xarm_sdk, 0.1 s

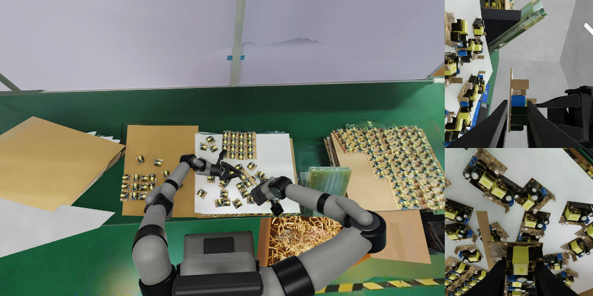R 300 -183 119, 20 12 -97, -58 81 -2, 23. L 402 -110 87, -20 -98 1, 2 1 100, 16. Camera 63 -5 1163, 40 -3 -91, -4 -100 1
right.set_servo_cartesian([300.3, -182.9, 119.3, -178.7, 13.6, -144.2])
right.set_gripper_position(216)
left.set_servo_cartesian([402.0, -109.7, 87.4, 89.2, 1.1, -11.4])
left.set_gripper_position(149)

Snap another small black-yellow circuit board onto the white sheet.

right.set_servo_cartesian([298.8, -182.9, 122.2, -179.4, 13.8, -144.6])
right.set_gripper_position(0)
left.set_servo_cartesian([401.9, -109.9, 87.4, 89.2, 1.1, -11.4])
left.set_gripper_position(0)
